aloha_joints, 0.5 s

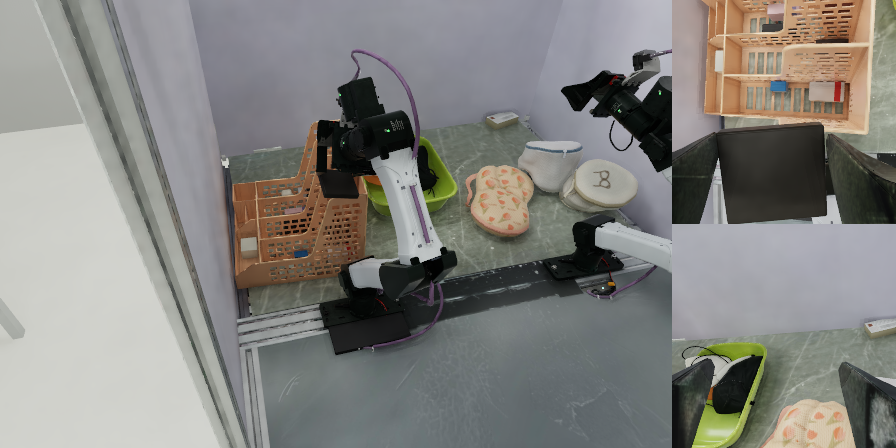R joints 13 23 55 -22 6 12, 195 -274 414, 98 10 19, 15 -96 -23, 90. L joints 11 45 93 -87 1 18, 116 337 346, 76 14 -63, -2 -97 -24, 76. Camera -667 522 923, 72 -17 -67, -23 -97 -1
[0.193, 0.783, 1.622, -1.522, 0.011, 0.321, 0.85, 0.227, 0.401, 0.963, -0.377, 0.101, 0.207, 1.00]

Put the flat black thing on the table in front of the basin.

[-0.367, 0.708, 1.502, -1.615, 0.129, -0.184, 0.40, 0.227, 0.401, 0.963, -0.377, 0.101, 0.207, 1.00]
